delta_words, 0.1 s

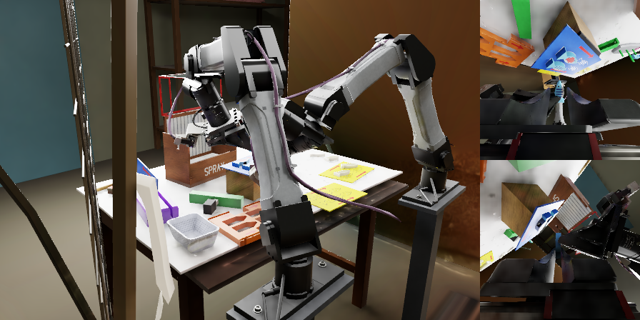R 52 266 962, -62 43 66, -70 -69 -21, 11. L 20 271 974, 40 89 23, -5 -23 97, 36. Camera 427, 0 31 95, 100 1 0

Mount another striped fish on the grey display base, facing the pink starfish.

R right 0 tipaway 0 close 8 L left 5 up 11 near 1 tipaway 1 close 1
